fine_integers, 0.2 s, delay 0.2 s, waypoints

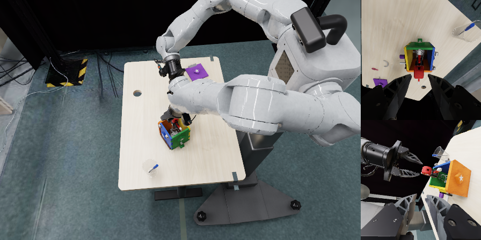R 368 -158 223, -16 93 -34, 39 -26 -88, 25. L 412 -42 224, 13 -25 -96, 88 47 0, 38. Camera 428 470 1071, -4 -50 -86, -100 9 0
36804,-15783,22273,-18544,-4982,-1178,2527,41187,-4196,22407,14932,24749,-2160,3830

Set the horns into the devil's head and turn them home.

36715,-15888,22328,-18614,-4969,-1182,2380,41035,-4009,23116,14931,24765,-2174,3934
